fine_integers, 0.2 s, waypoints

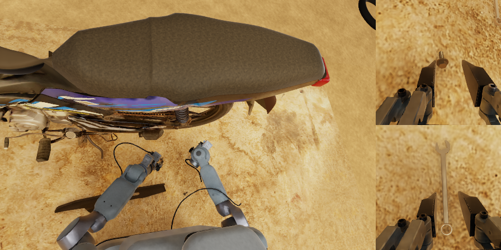R 458 -357 48, 25 -27 -93, -73 -69 0, 27. L 425 -138 53, 35 -61 -71, -64 -71 29, 31. Camera 156 205 1407, 32 -35 -88, -12 -94 33
45795,-35705,4810,27035,-11666,5164,2699,42479,-13840,5315,23878,-7652,7685,3061

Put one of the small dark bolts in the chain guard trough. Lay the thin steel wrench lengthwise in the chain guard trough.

45957,-35723,4175,27034,-11560,5381,2643,42742,-14001,4600,23909,-7659,7692,2975
